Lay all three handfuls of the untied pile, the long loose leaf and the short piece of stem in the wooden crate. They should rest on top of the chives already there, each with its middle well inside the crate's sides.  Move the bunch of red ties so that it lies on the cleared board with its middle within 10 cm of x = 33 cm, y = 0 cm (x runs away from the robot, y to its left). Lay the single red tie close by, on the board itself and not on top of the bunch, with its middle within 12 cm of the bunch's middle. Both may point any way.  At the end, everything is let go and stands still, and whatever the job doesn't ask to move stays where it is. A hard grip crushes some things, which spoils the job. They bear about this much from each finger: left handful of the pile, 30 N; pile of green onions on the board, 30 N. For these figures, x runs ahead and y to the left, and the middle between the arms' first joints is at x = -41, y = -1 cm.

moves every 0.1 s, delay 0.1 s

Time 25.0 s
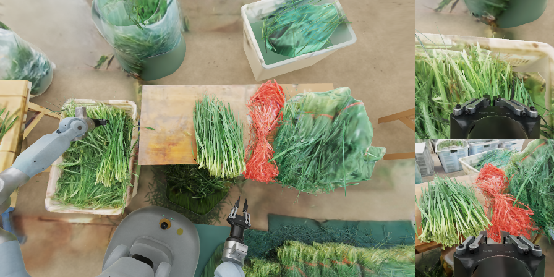C581 R536711217528562573593500464026e539671074 L349780319501594534600499501005e322658223

L497513500500500501514
L497505499500500501513e503498502
L497500500501500501510
hold
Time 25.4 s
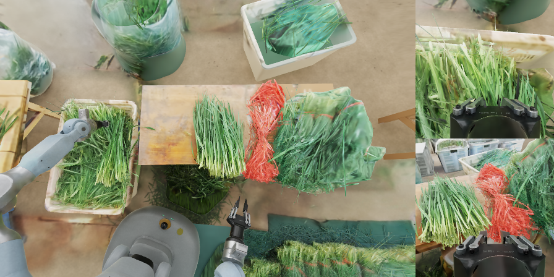C581 R536711217528562573593500464026e539671074 L348784319500594534600500501017e324659224

hold
hold
hold
L499485501
L500470501
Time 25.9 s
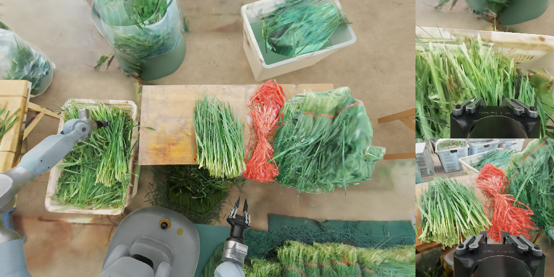C581 R536711217528562573593500464026e539671074 L348783319499594534600501501017e324658224

L505453501
L511446500
L520443501500501498540e489468496
L526445500500501498540e494468498
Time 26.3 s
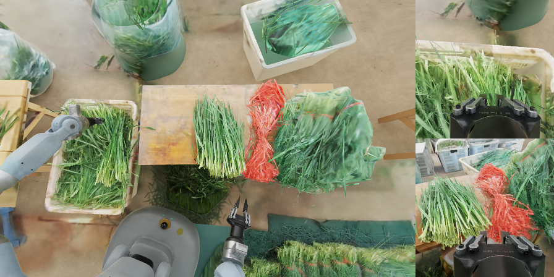C581 R536711217528562573593500464026e539671074 L349762319499594533600500502028e317648221

L527447498501502500536
L529449498501501500517
L529456498500501499507
L526462500
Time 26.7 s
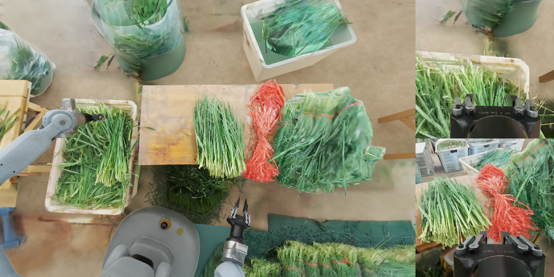C581 R536711217528562573593500464026e539671074 L359742318499594534600501501063e316639221

L514479499e503485502
L507493500e503490502
hold
hold
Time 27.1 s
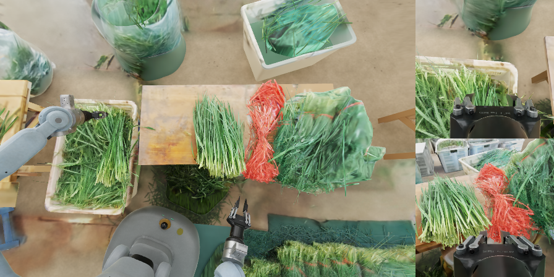C581 R536711217528562573593500464026e539671074 L362737318500594534600500500063e317636221

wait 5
L509499503501501500500e505501503
L535497510504502501500e517503512
L570494516507504502500e534507523
L607493514509507501500e551513530
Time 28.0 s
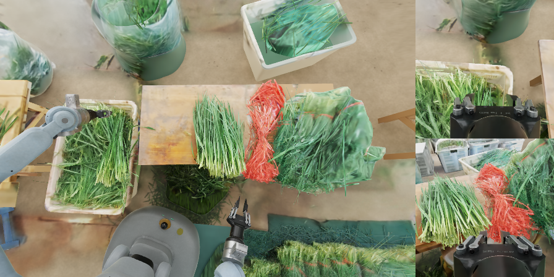C581 R536711217528562573593500464026e539671074 L372736321499593538600502499063e322637225

L632495503510508498500e563520531
L649499485508507495500e572526527
L654502463506505493500e577531521
L649503445503504491500e578534512
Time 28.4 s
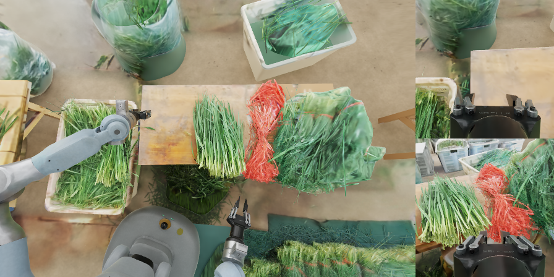C581 R536711217528562573593500464026e539671074 L434734318507586551600498491063e352646236

L633504432499503490500e571534503
L609502431497501490500e561530497
L579500441496499492500e546524494
L545500463497499495500e527515495
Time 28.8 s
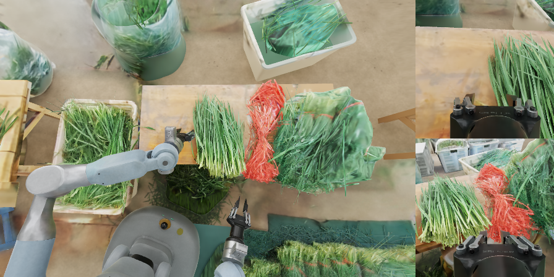C581 R536711217528562573593500464026e539671074 L480735291519585549598485489063e376657237

L517500486e509506498
hold
L498499502
L499499501
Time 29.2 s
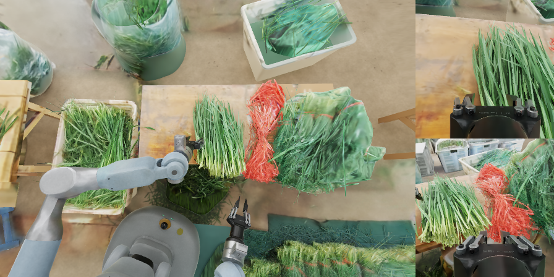C581 R536711217528562573593500464026e539671074 L485734287520585548598483490063e382660236

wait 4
L500511506
L502521512
L502528514
L504528514
L503526514
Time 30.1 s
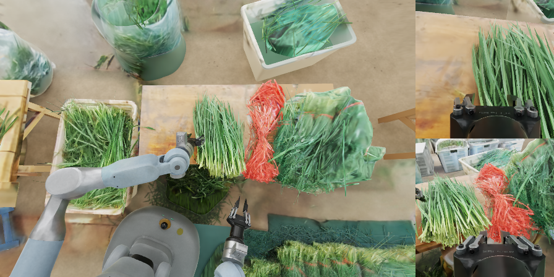C581 R536711217528562573593500464026e539671074 L486743293521585548598482490063e384663235

L503524512
L503521511
L503519509
L501512505500501501493
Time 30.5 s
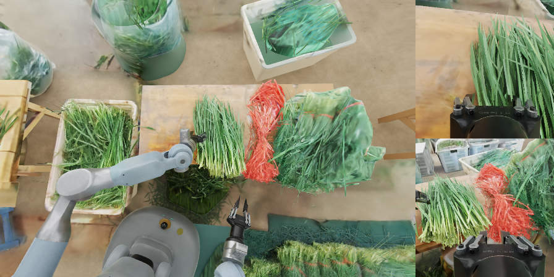C581 R536711217528562573593500464026e539671074 L488751298520585548598482490063e389666233

L499505501500501501493
L500501500500500500486
L501500499500500500486
L501500499500500500486
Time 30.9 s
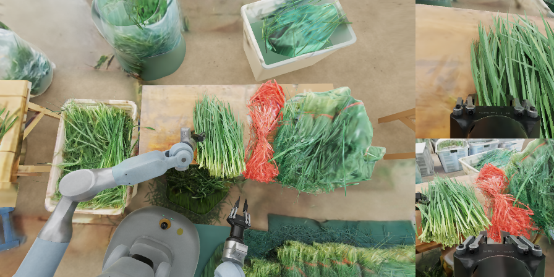C581 R536711217528562573593500464026e539671074 L488752298520585548598483490049e390667233

L500501500500500500486
L499501500500500500486
L498501500500500500486
L497502500500500501486
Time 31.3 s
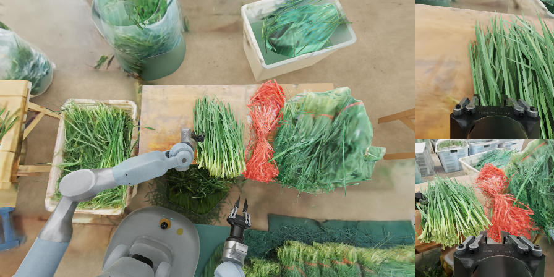C581 R536711217528562573593500464026e539671074 L489752298521585548598482489033e390667233

L497502501499500501486
L497502501499499501486
L497502501500499500486
L497501501500500500486
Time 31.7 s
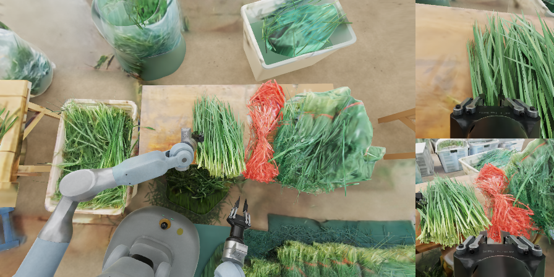C581 R536711217528562573593500464026e539671074 L489752298521585548598482489024e390666233

L497501501500500500487
L498501501500500501493
L499501501500500501493
L499501501500500500493
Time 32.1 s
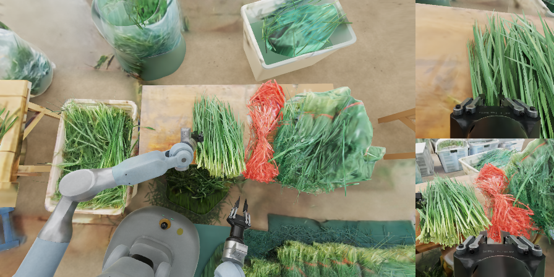C581 R536711217528562573593500464026e539671074 L488752298521585548598482489023e390666233

hold
L497488501
L495477502
L491463504
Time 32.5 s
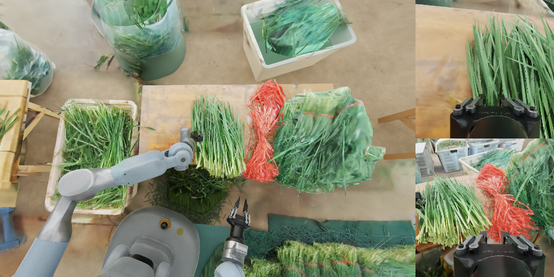C581 R536711217528562573593500464026e539671074 L485750298518586547598484490023e387665234

L492452503
L491456503
L491465502
L498480499
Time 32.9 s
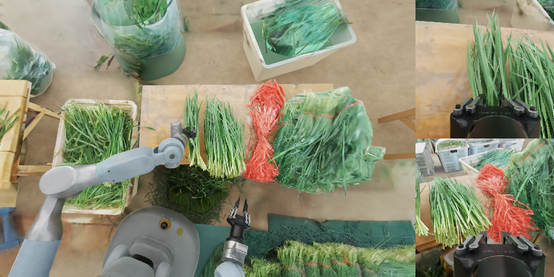C581 R536711217528562573593500464026e539671074 L477737300519586547598484490023e380659236

L506488498
L509493497
L508493498
L508494498
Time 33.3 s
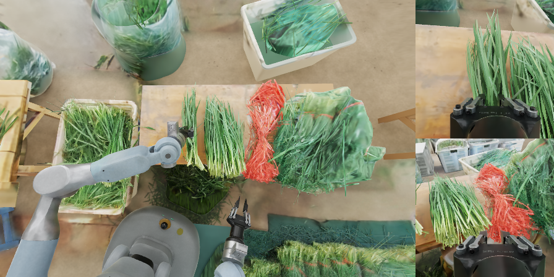C581 R536711217528562573593500464026e539671074 L477735300519586548598484490023e378658237

L508494498
L506495498
L504496499
L502498500
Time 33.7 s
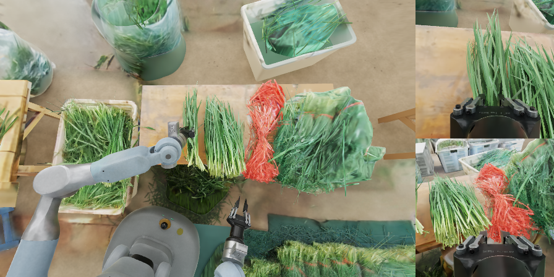C581 R536711217528562573593500464026e539671074 L479734300520586548598483489023e378658237

hold
hold
hold
L486501495
L472501490
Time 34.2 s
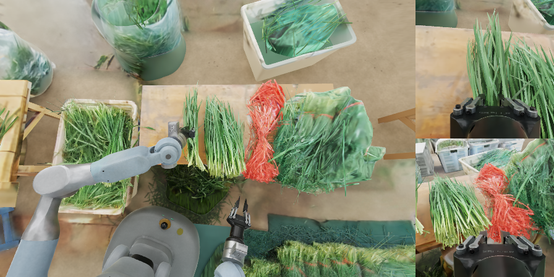C581 R536711217528562573593500464026e539671074 L478733299521585548598482489023e375658237

L468503490
L470503487
L469503485
L466504487
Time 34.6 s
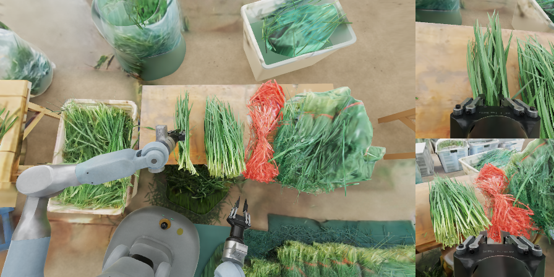C581 R536711217528562573593500464026e539671074 L464733295521585548598482490023e362658237

L467504486
L466504486
L467504487
L467504486
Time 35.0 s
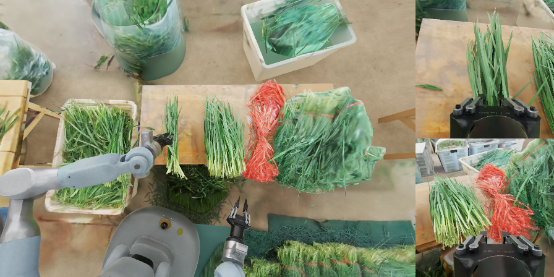C581 R536711217528562573593500464026e539671074 L451734291521585548598482489023e348657234

L466504485
L467504486e469493490
L467504486500501501490e470492489
L466503487
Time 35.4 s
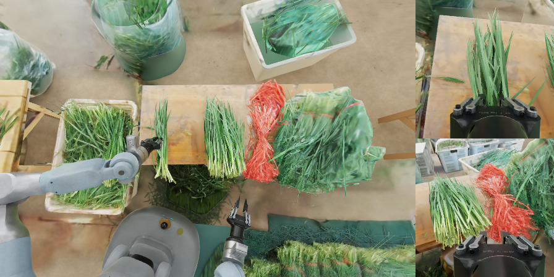C581 R536711217528562573593500464026e539671074 L437735286521585548598482489023e335656230

L467503488
L467503486
L466504485
L467504486
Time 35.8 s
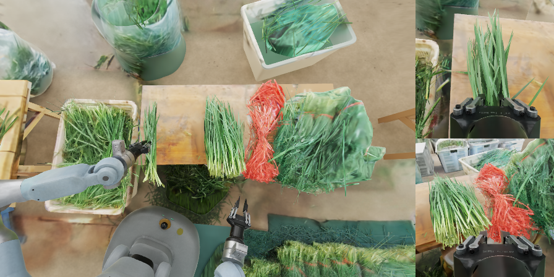C581 R536711217528562573593500464026e539671074 L424735282521585548598482489023e322653224

L467505485
L466504485
L466504485
L467504486
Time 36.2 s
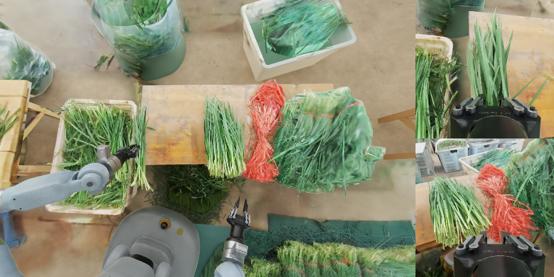C581 R536711217528562573593500464026e539671074 L410736277521585548598483489023e310651215

L466505485
L466505486500501502490
L466504485
L466504485
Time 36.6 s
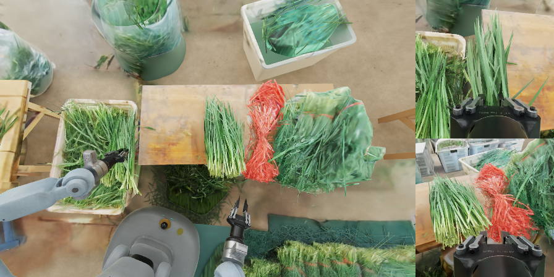C581 R536711217528562573593500464026e539671074 L397736272520585548598484488023e300648204

L466504486
L466504486
L465504485
L466505485
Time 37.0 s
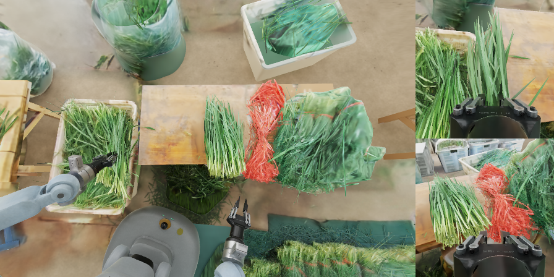C581 R536711217528562573593500464026e539671074 L383737268520585549598484487023e292644192

L466505485
L466504485
L465504486
L466504486
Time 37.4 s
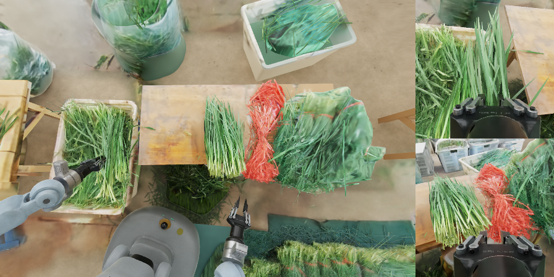C581 R536711217528562573593500464026e539671074 L370737263520585549598484487023e286639178

L465505485
L466505486
L466506485
L464506486
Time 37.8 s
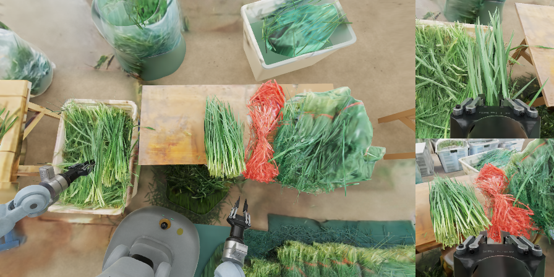C581 R536711217528562573593500464026e539671074 L357738258521585549598483487023e283634165

L463508486
L467515487
L469523487
L471524488
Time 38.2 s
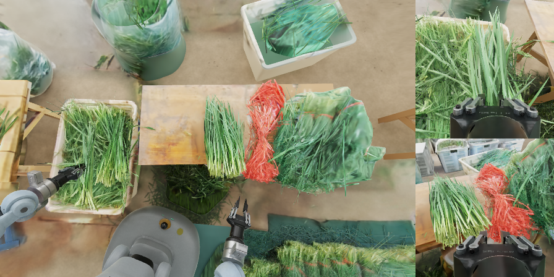C581 R536711217528562573593500464026e539671074 L345743254521585549598483486023e283630157

L478529492
L486535494
L491537493
L492538494
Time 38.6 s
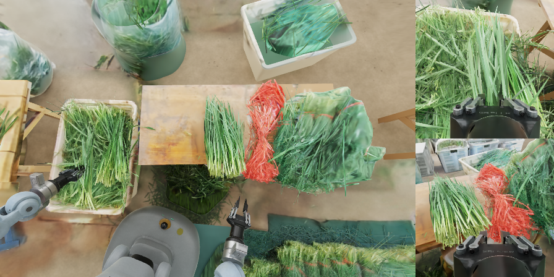C581 R536711217528562573593500464026e539671074 L339755252521585549598484487023e283631161

L495539497
L496538496
L496537496
L496537496
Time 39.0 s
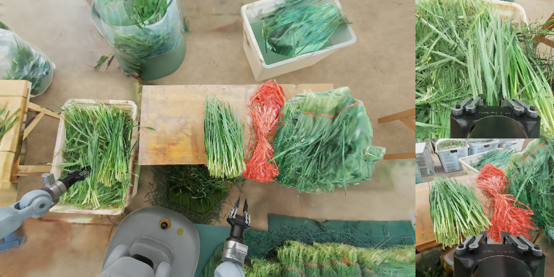C581 R536711217528562573593500464026e539671074 L339769252520585549598484487023e285635172

L496534496
L495530496
L495518496499500501525
L497508495499501501525
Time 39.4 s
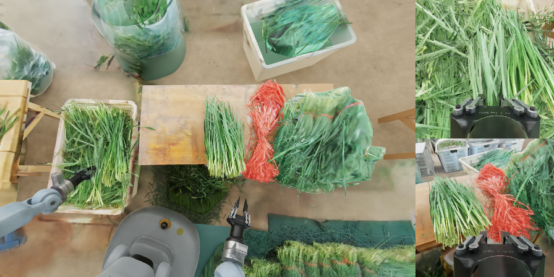C581 R536711217528562573593500464026e539671074 L339779252520585548598484487028e287639180

L497502497499500501518
L497502497499500501505
L498502497
L498501498
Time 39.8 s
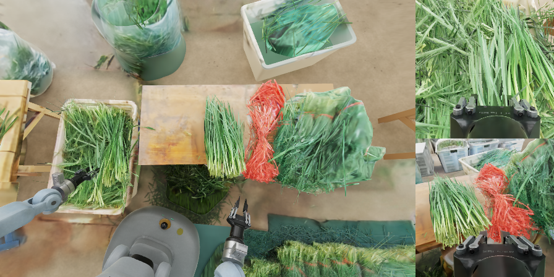C581 R536711217528562573593500464026e539671074 L338780252520586548598484487046e286638177

L498501498
L495488491
L493474483
L494458480
L497450480501500498500
L504444488503499497532
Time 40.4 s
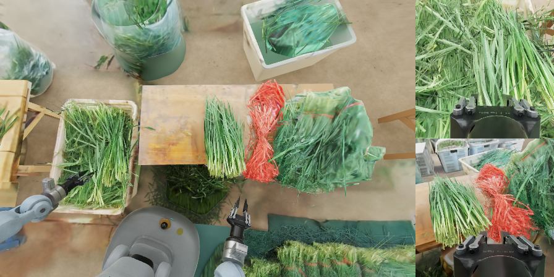C581 R536711217528562573593500464026e539671074 L334765243520586547598485487046e284630164

L510442494504499497532
L519441502506500496522
L520443507506500496506
L520451508505500497500
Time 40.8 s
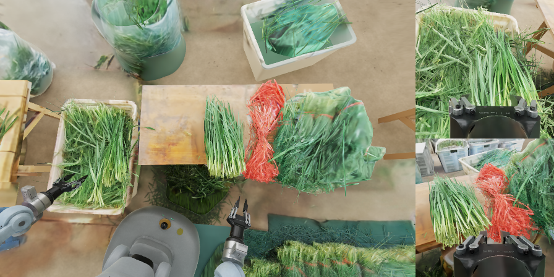C581 R536711217528562573593500464026e539671074 L339742243523582553597481487076e284622145

L516458508504499497500
L510477504502500498500
L503492502
hold
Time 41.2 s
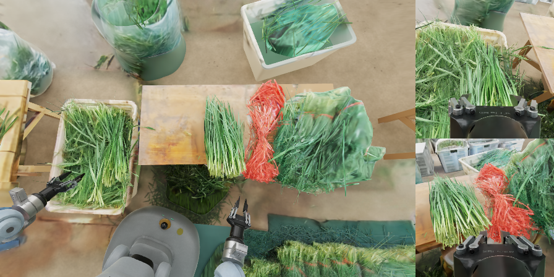C581 R536711217528562573593500464026e539671074 L343732245524579556597479487076e285621139

hold
L501500502e500501502
L503501507e498503507
L506503515501500500500e496507516
L509504523502500499500e495511523
L513505530503500499500e495515531
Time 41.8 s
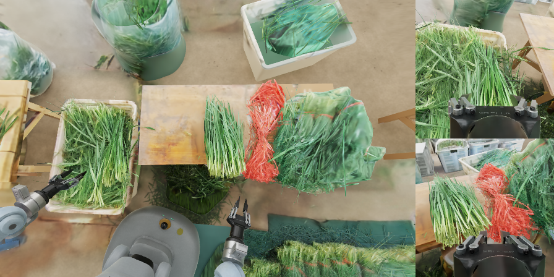C581 R536711217528562573593500464026e539671074 L346733250525579556597479487076e284624146

L516505536503499499500e496518538
L523506541502499498500e498521545
L529506546503499498500e501523551
L535505550503499498500e506525556
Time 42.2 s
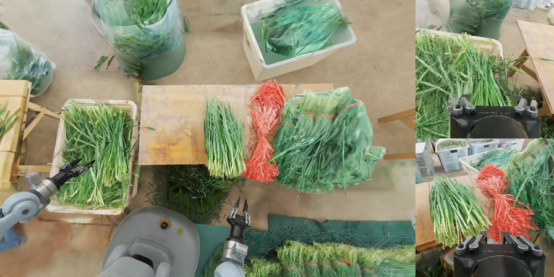C581 R536711217528562573593500464026e539671074 L355736265526576559597477487076e284632163

L542505550502499497500e511527559
L550504552503499496500e517528562
L558503550502499496500e524528563
L565504545501498496500e532528564
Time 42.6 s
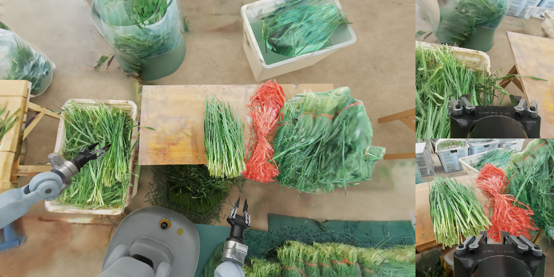C581 R536711217528562573593500464026e539671074 L376739285529574561596473488076e291643188

L572500542501498496500e539526563
L578500535499498496500e546525560
L583496530499498495500e552523556
L588495522498498495500e558520551
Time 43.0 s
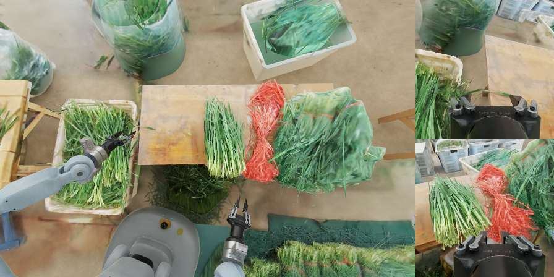C581 R536711217528562573593500464026e539671074 L408739299531572561594467491076e309653212

L590495512497498496500e562518546
L590492504496498496500e565515539
L589492495495499496500e566512532
L585491489495499496500e566509526
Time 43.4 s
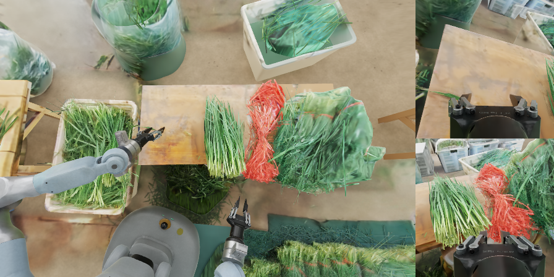C581 R536711217528562573593500464026e539671074 L445737299534575557592462495076e335660229

L581491482494499497500e565506520
L576490476494499498500e562504514
L569490472494499498500e558503509
L562492469494500498500e552502505
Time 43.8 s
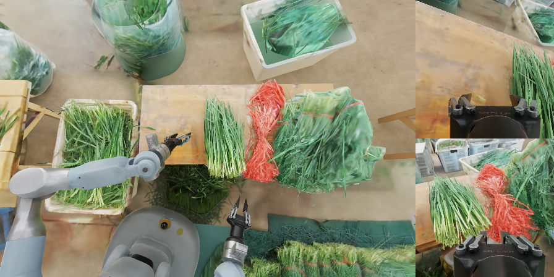C581 R536711217528562573593500464026e539671074 L477734288536579550591458500076e360662235

L552492470495500499500e546500501
L543493473496500500500e539499500
L534494477496500500500e531499498
L524496483497500500500e522499498
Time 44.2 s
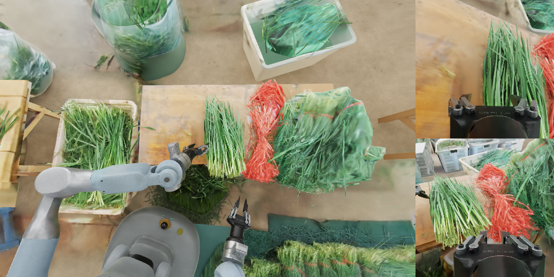C581 R536711217528562573593500464026e539671074 L496732276537582544591458502076e376663236

L513497491e512499499
L504499497e504500500
hold
hold
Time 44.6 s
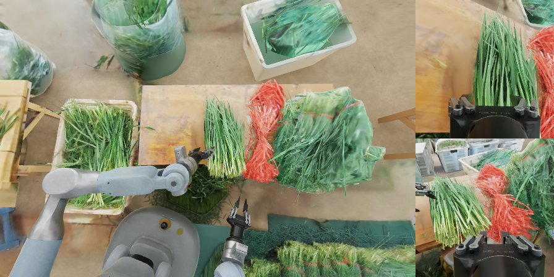C581 R536711217528562573593500464026e539671074 L499731274537582544591458502076e381663235

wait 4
L504506503
L507511506499500499500
L507514506
L503510504
L503507502
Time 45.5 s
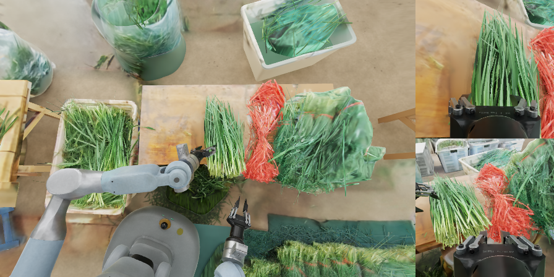C581 R536711217528562573593500464026e539671074 L501734276537582543590457503076e383664235

L504507503
L503509503
L503508503
L503508503
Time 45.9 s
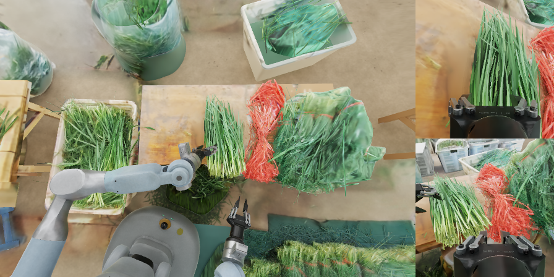C581 R536711217528562573593500464026e539671074 L503737278538582543590457503076e385665234

L503508503
L502507502
L500504500
L500502499
